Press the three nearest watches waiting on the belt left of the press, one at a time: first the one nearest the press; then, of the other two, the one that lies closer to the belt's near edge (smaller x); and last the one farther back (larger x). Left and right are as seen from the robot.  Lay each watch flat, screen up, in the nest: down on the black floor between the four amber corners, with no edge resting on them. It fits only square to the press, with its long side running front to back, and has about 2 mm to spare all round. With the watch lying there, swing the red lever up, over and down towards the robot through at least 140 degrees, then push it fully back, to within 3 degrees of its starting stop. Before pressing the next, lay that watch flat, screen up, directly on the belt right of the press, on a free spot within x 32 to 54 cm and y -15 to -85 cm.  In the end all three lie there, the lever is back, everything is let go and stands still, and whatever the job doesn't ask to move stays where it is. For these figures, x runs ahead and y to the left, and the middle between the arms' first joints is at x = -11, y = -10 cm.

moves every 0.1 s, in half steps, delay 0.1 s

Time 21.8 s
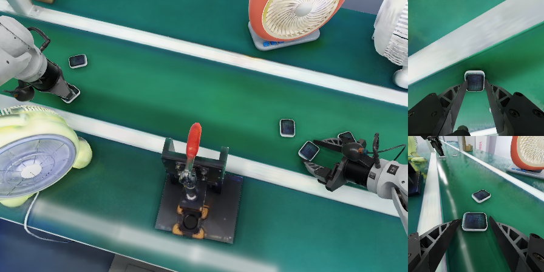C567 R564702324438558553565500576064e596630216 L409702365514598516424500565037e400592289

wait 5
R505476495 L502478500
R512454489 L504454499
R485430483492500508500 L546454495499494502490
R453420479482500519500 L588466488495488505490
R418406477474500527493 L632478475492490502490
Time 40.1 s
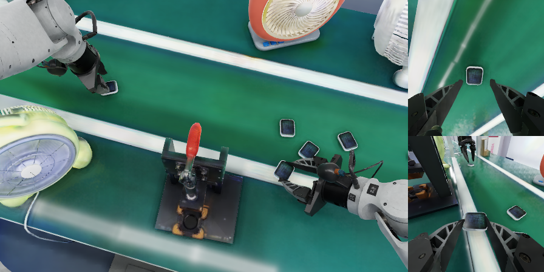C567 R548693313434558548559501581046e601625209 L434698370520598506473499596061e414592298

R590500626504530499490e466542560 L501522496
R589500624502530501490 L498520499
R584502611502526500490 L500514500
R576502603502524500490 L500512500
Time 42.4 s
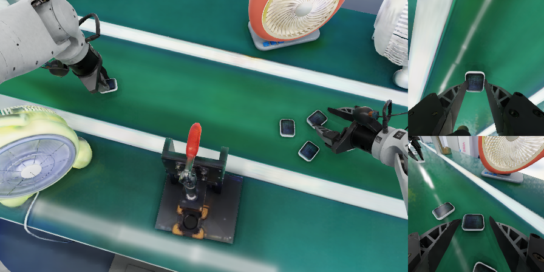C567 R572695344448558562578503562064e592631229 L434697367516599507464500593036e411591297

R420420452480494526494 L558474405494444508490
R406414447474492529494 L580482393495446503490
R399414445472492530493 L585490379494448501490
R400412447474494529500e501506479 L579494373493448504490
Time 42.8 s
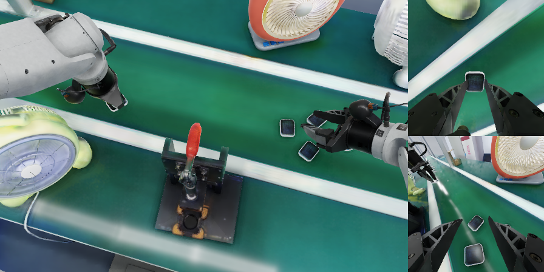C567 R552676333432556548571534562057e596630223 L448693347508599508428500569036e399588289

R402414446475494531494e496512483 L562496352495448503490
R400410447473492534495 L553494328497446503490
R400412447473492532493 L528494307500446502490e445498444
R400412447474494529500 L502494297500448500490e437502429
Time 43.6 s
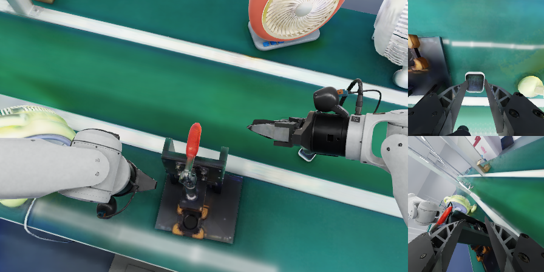C567 R515642313409533525541580543042e597629221 L460691294503598519402499518036e390593278

R429444456480492518500 L604502408
R451462469486494512500 L610504423500506500490e613568589
R475482484493498506500 L600504456502504500490e611560571
R490496492e517470504 L588510472500502498490
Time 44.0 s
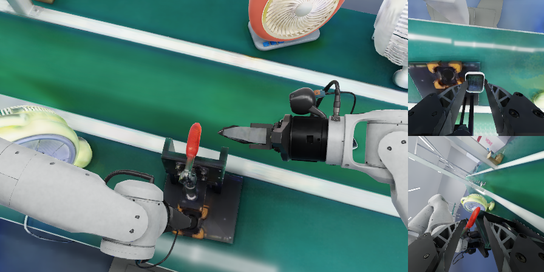C567 R504633307405526518531588535040e599625222 L480691280503598521402499518036e406602291

Re522462505 L568510491500498498490
R501504498 L560508493
L532506498e547498521
L512502499e526490514
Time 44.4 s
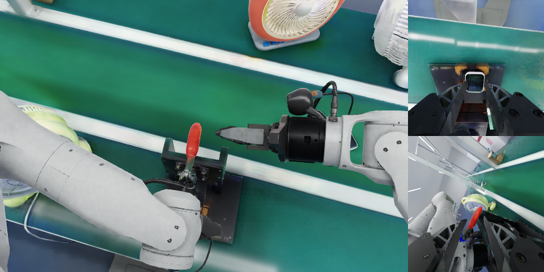C567 R504634307405526519531588535040e601621223 L491693278504598520401501517036e418607297

L501498506
L500500502
hold
hold
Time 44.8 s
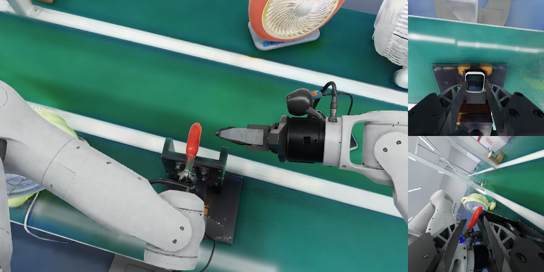C567 R504634307405526518531588535040e601622223 L491693278504598520402500517036e420606299

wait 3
L500502502
L500504502500498502490
L500508500e517486510
L500512498e518482512
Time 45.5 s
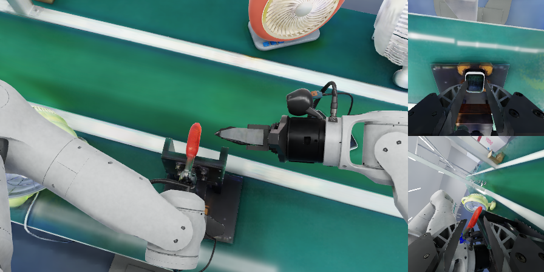C567 R504634307405526518531588535040e601621223 L491694278503598520401500516036e422605299

L499512504
L499514502
L500508500
L500504498e507492504
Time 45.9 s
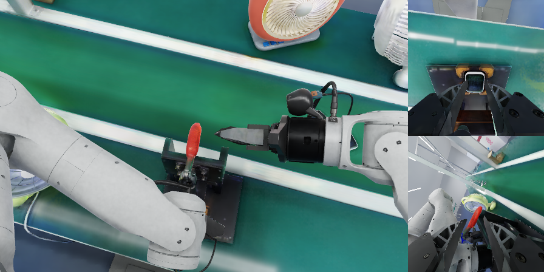C567 R504634307405526518531588535040e601621223 L491696279503598521401499516036e423604300

Le505490505
hold
hold
hold
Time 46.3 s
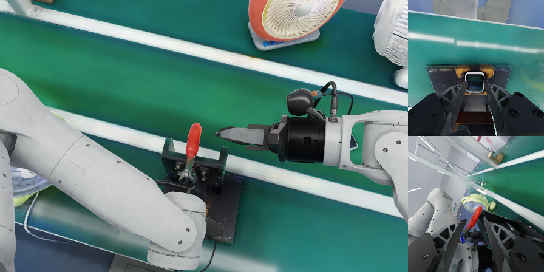C567 R504634307405526518531588535040e601622223 L491696279503598521401499517036e424603301

R484506502 L500500498500500500517
R468514506 L500500498500500500517
R456518505 L500500498500500500512
R454520507e493498529 Le510482508
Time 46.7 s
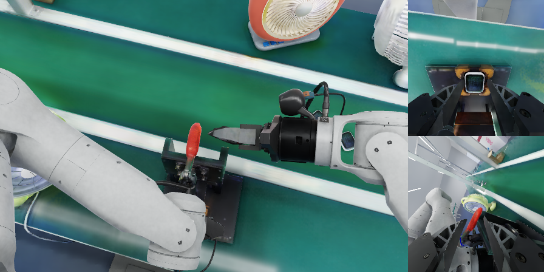C567 R499635307405526518531588535040e600623225 L491696279503598521401499516051e424603301

R459518508e497492528 L502490500e513474509
R464514505 L501480504
R480508503500500500480 L485474500
R492502502500500500480 L470470497
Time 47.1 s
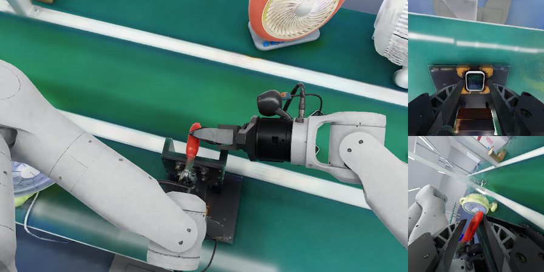C567 R492638308405526518531588535032e599622229 L490694279503598521401500517051e422598301

R500502502500500500489e508482508 L426478508e420450477
Re510478508 L388490522e373440448
R501490498517496496500 L370492539
R499478496533490494500 L372488547
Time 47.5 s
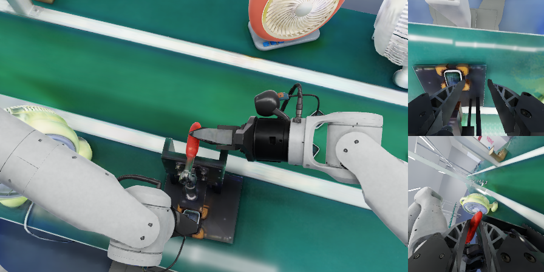C567 R492637308405527518532584543021e600620230 L468691283503598520402499520051e402590289

R497464486548486492500 L401488540500492498500
R496460483555486490500 L431490530501492498500
R495454470567482489500 L469494514
R492450461577478487500 L493498504
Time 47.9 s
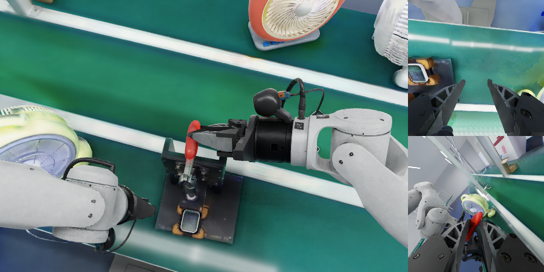C567 R491630304405526519531554578022e602617227 L456689288503598521401499517051e386586275

R488454445588474482500 L503500497
R485458434598470481500
R484474421604468480500
R482490414608468479500e514490451
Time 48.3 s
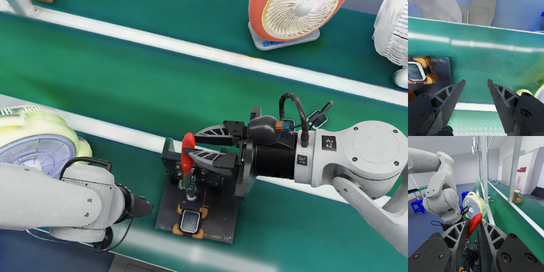C567 R489623294405525520519492598023e605613222 L456689288503598521401499517051e386586274

R482510414604468478500e510498448
R483524418598468479500
R489536431588472482500
R491542440578476482500
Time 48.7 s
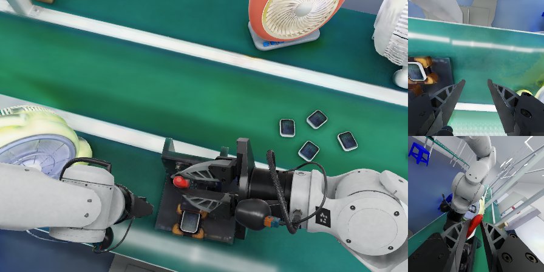C567 R486626280405525520494425566023e607612213 L457689288503598521401500517051e386586274

R493544454564480486500
R495542464555482488500
R497540474545486489500
R497536480539488490500e494516483
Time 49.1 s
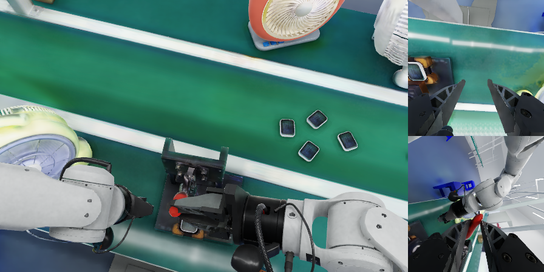C567 R485633273405525519481405525023e607612208 L457689288503598521401500517051e386586274

R499524488519492493500e495514489
R500510494
R501504498
R501504498
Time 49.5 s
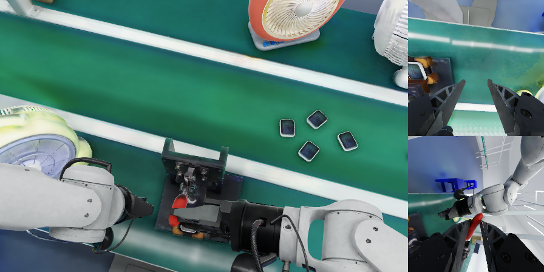C567 R485635272405525519478404517022e607614207 L457689288503598521401500517051e386586274

R501504496
R501506496
R501504498
R501504498
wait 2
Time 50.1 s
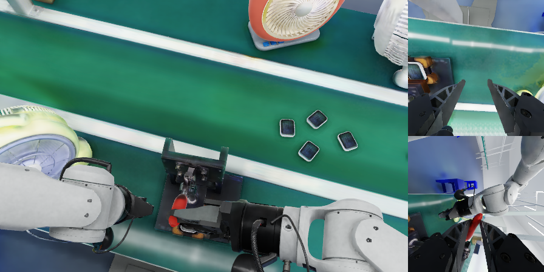C567 R485636272405526518477404517021e607614207 L457689288503598521401500517051e386586274

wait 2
R501490504483504504500
R501478510467510506500
R503468520455514509500
R504462524449516511500
R505460536437518512500
